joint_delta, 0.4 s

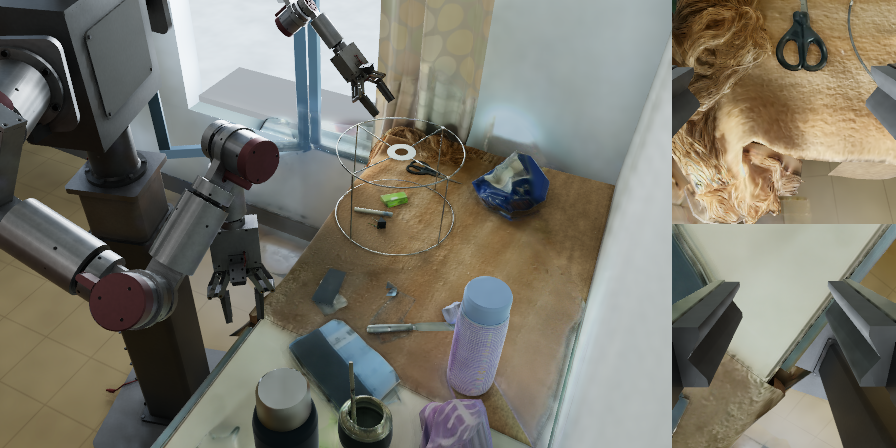R joints 157 -64 -123 -92 59 134 127, 340 -312 181, 4 -10 -99, -94 -35 0, 45. L joints 97 23 -55 -99 -2 18 -70, 486 514 154, 67 -24 -70, -33 -94 0, 80. Camera 650 -1019 1041, -15 75 -65, 98 19 0

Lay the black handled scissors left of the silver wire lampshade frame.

done
